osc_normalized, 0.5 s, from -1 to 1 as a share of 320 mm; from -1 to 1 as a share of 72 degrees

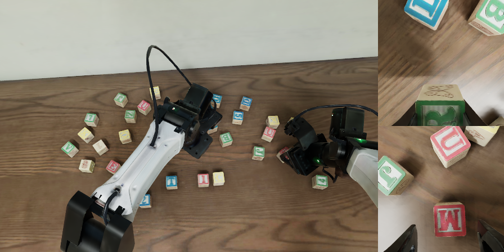R 414 -304 55, 38 27 -88, 51 -86 -4, 49. L 460 -44 56, 19 -19 -96, -70 -71 1, 29. Camera 168 -15 749, 45 -2 -89, -7 -100 -1

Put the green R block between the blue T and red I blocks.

[-0.173, -0.098, 0.037, -0.162, 0.195, 0.316, -0.21, -0.168, 0.064, 0.047, 0.004, -0.002, -0.345, 0.69]
